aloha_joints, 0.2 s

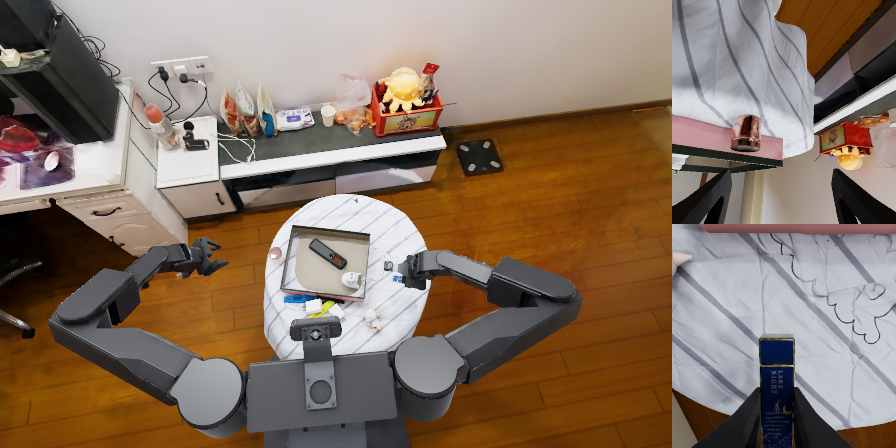R joints -64 67 98 -108 -54 27 47, 309 -279 101, 5 21 -98, 98 -22 1, 19. L joints 76 -61 -112 76 -121 37 4, 440 326 114, 29 -57 -77, 89 45 0, 64. Camera -14 -35 1238, 43 -3 -90, -8 -100 -1
[1.334, -1.067, -1.961, 1.330, -2.107, 0.654, 0.070, 0.64, -1.120, 1.163, 1.717, -1.878, -0.938, 0.469, 0.822, 0.19]

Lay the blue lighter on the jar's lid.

[1.334, -1.067, -1.961, 1.330, -2.107, 0.654, 0.070, 0.65, -1.118, 1.157, 1.716, -1.884, -0.938, 0.459, 0.822, 0.00]
